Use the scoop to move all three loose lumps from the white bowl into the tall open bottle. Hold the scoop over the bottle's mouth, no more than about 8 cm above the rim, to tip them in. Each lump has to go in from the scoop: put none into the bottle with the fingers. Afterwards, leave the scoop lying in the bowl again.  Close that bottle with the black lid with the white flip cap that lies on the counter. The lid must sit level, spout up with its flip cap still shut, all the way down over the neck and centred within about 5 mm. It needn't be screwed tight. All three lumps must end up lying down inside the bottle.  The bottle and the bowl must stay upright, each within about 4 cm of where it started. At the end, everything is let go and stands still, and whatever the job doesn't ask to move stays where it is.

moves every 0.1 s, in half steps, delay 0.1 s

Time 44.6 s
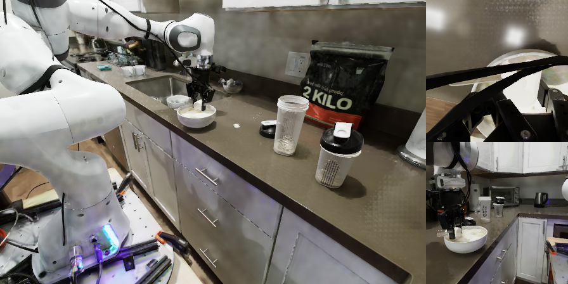C530 R485592472492600498580505441045e391507408

R533514486494504494490
R533514486494504494490
R533514486494504494490
R533514486494504494490
R533514486494504494490
R528514489494504494490
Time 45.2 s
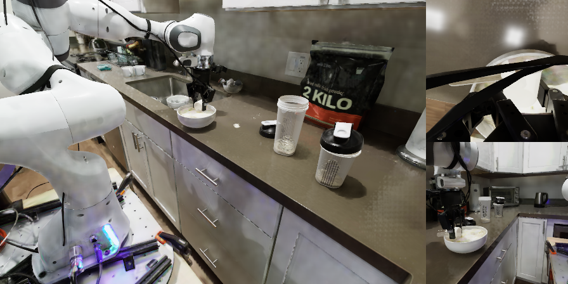C530 R487592472493600498580504440045e391508409

R519514490493502495490
R511512493495500496490
R504512495
R502512494
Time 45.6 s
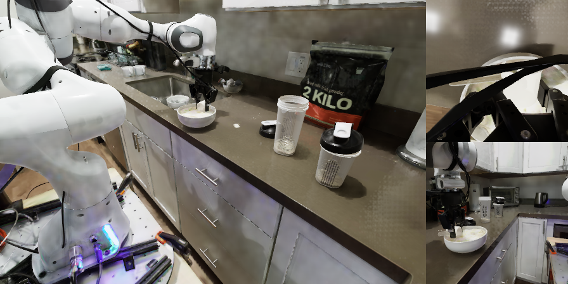C530 R489593471495600496579502439045e391510410

R502510494
R502510494
R502510494
R502510494
R502508494
R502508494
R501508496
R501508496
R501508496
R499508496
R499504496503500497490
R499498496506500494490
R496496492512500490490
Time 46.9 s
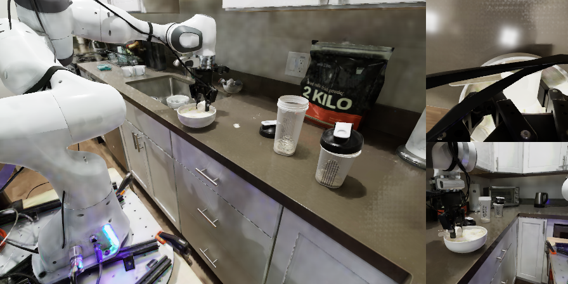C530 R489593471495600496579501439045e391510411

R493494489516500487490
R490492486523498478490e424514457
R488488481529496474490e409518446
R485486476535496468490
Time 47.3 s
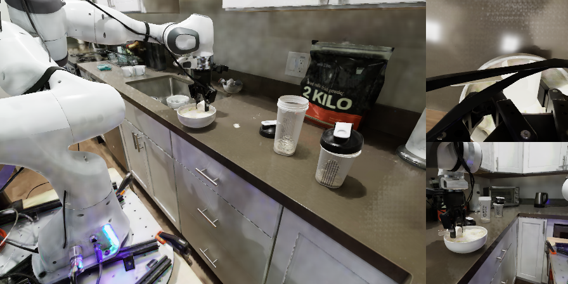C530 R489592471501600505578503438045e384512407

R484482469538496465490
R483480464542496462490
R483478460542498462490
R489466460535498468490
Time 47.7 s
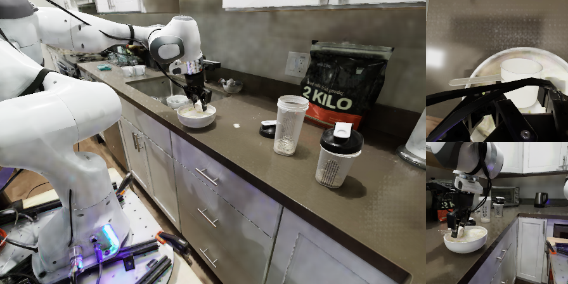C530 R487591470516595526579503439045e371516398

R494452457527498474490
R520444450515488482490
R544444444504480489490
R563448438499474496490
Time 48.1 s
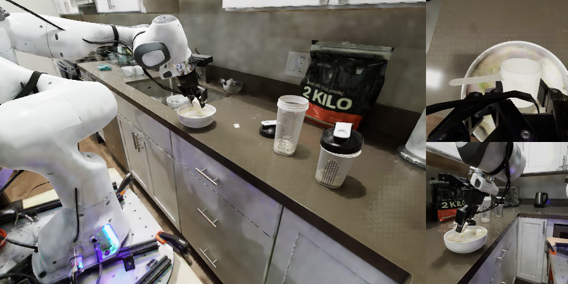C530 R488583466526590536582499442045e364517391

R548468449497480501490e540436506
R547474447494478506490e554424509
R543476445491474507490
R548468443490470509490
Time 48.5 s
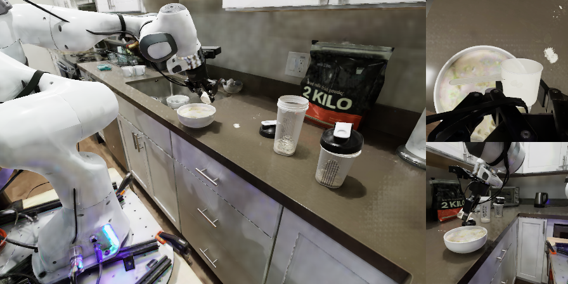C530 R497577458526590536587495450045e368513393

R533476461494476511490
R538474461494474511490
R543474458492472510490
R550468450490468509490
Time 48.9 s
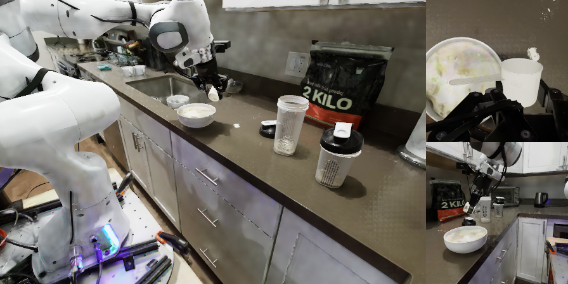C530 R504572453522591535591494459045e374507396

R537478462494476511490
R542476462496474511490e580418491
R545474457494472511490e586416487
R552468451492468510490
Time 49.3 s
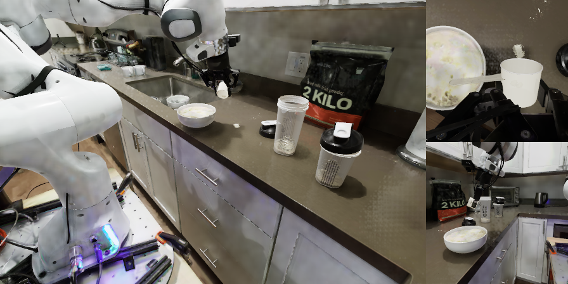C530 R512567446517593533595493470045e383501398

R539476463496474511490
R542476462496472511490
R545476457494470511490
R555472450494468511490
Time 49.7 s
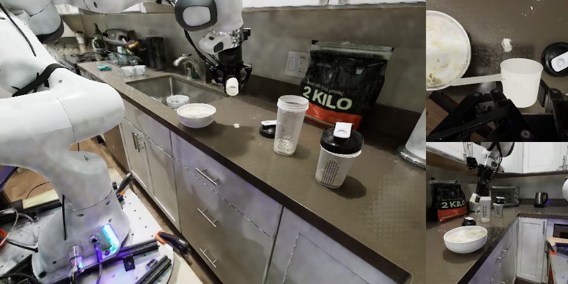C530 R519562440513594531598493481045e393494399

R540478461497474509490
R545478459497474509490
R548476456497470509490
R557474448495466509490e603434452
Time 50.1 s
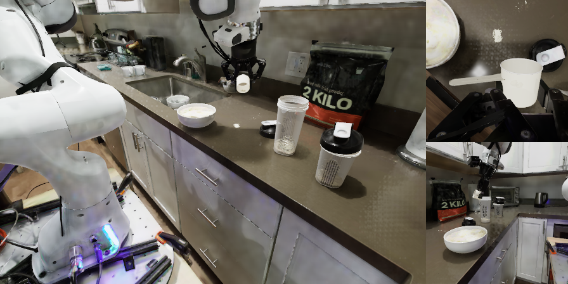C530 R527558434509595529599493492045e403489398

R543482463497474509490e585442454
R547484464498472510490
R550484461497470509490
R559480454495466509490
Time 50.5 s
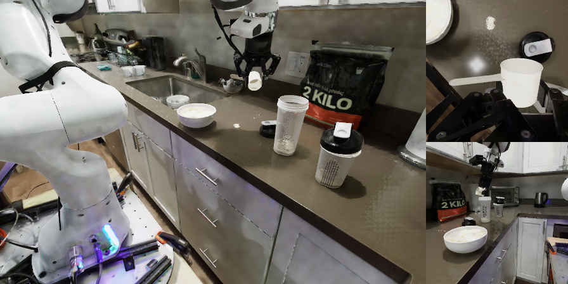C530 R535554427505596526600494503045e413483395

R545486465497472509490
R550484463498472510490
R554484458497468508490
R565480451495466507490
